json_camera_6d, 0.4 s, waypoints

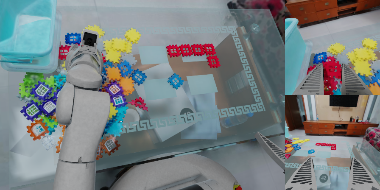R 400 109 638, -31 -74 60, 94 -17 28, 119. L -191 -154 721, -21 -43 88, 94 16 30, 56. Camera 697, 25 -32 -91
{"right": {"position": [0.400, 0.109, 0.638], "rotation": [0.106, -0.655, -0.748, 0.944, -0.170, 0.283], "gripper": 0.119}, "left": {"position": [-0.191, -0.154, 0.721], "rotation": [0.272, -0.887, -0.373, 0.939, 0.160, 0.304], "gripper": 0.056}}

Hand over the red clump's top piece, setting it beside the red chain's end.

{"right": {"position": [0.400, 0.109, 0.638], "rotation": [0.106, -0.655, -0.748, 0.944, -0.170, 0.283], "gripper": 0.119}, "left": {"position": [-0.190, -0.152, 0.724], "rotation": [0.272, -0.887, -0.373, 0.939, 0.161, 0.304], "gripper": 0.050}}
